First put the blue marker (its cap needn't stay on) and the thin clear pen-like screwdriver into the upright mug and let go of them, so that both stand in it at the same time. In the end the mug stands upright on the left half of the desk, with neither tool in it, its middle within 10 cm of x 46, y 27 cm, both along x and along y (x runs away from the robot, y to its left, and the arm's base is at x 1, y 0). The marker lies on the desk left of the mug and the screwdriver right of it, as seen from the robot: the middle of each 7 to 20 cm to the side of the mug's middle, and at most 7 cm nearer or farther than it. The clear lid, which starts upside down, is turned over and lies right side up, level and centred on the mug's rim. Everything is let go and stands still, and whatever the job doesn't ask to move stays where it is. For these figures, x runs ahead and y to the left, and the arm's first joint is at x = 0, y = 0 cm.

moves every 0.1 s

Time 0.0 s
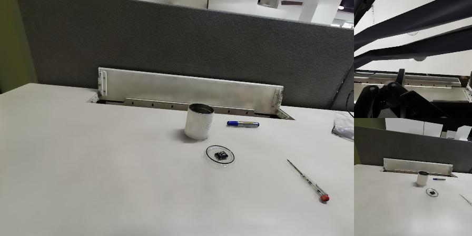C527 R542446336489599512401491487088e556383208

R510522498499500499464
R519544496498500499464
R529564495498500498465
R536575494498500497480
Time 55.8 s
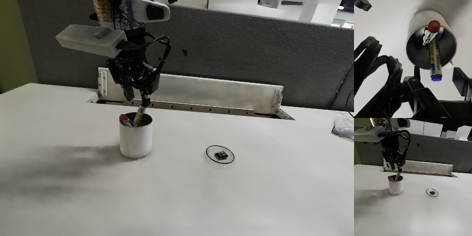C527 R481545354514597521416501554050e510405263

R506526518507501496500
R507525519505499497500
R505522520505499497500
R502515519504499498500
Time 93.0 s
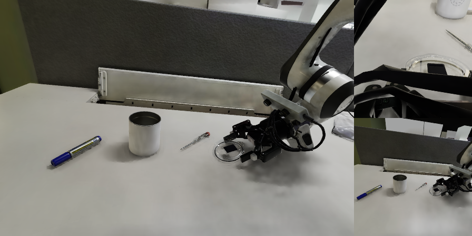C527 R546574352413544476473499596084e581446304

R504529499500498496490
R504527499500498496490
R504525500501498496490
R505524500501498496490
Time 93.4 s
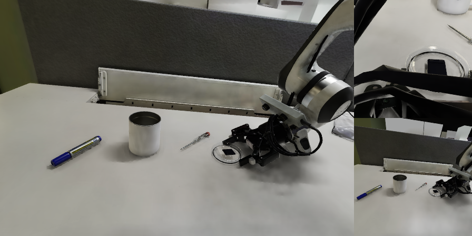C527 R545577352413543476473500596083e581449305

R506526500501498496490
R506526500501498496490
R506526500501498496490
R506526500501498495490
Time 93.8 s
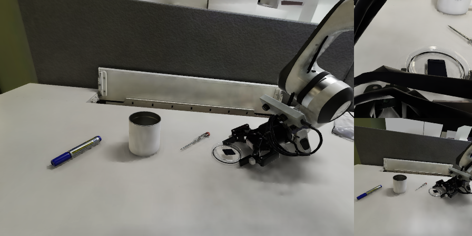C527 R545577352413543476473500596083e581449305

R506526500501498495490
R506526500501498495490
R506526500501498495490
R506526500501498495490
R506526500501498495490
R504513500501498495490
R503501500501498495490
R501488499501498495490
R500475499501498495490
R492453497500505497490
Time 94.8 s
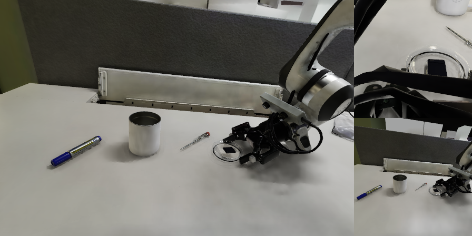C527 R546575353413543476473499596083e581446304

R484434493499512499490
R471425488498519501490
R461423482497523502490
R449431476497524503490
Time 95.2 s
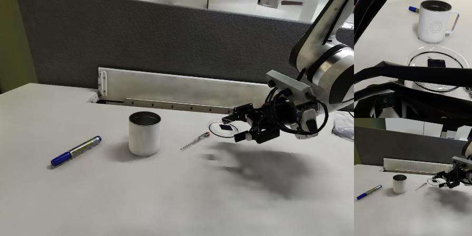C527 R538556354408539492491498600083e579429299

R442440472497524503490
R437459471497523503490
R436474472498521502490
R445492476499518502490
